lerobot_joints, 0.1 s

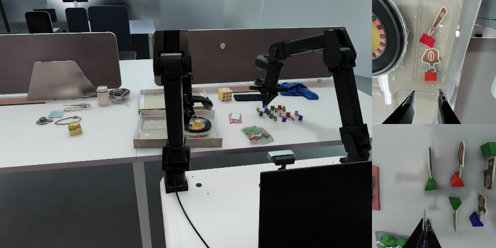R joints 21 115 98 -67 -3 25, 377 -139 69, 2 9 -100, -7 -99 -9, 4. L joints -14 85 62 -68 1 75, 236 237 81, -8 -4 -100, -100 -3 8, 29. Camera -619 366 559, 87 -13 -48, -15 -99 0
{"right_j1.pos": 21.2, "right_j2.pos": 115.4, "right_j3.pos": 98.0, "right_j4.pos": -66.6, "right_j5.pos": -3.0, "right_j6.pos": 25.5, "right_grip.pos": 5, "left_j1.pos": -14.0, "left_j2.pos": 84.6, "left_j3.pos": 62.4, "left_j4.pos": -67.9, "left_j5.pos": 1.2, "left_j6.pos": 74.8, "left_grip.pos": 33}

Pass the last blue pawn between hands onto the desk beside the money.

{"right_j1.pos": 21.9, "right_j2.pos": 116.7, "right_j3.pos": 99.1, "right_j4.pos": -68.7, "right_j5.pos": -0.9, "right_j6.pos": 24.3, "right_grip.pos": 0, "left_j1.pos": -13.2, "left_j2.pos": 83.3, "left_j3.pos": 60.1, "left_j4.pos": -65.7, "left_j5.pos": -0.5, "left_j6.pos": 77.9, "left_grip.pos": 32}
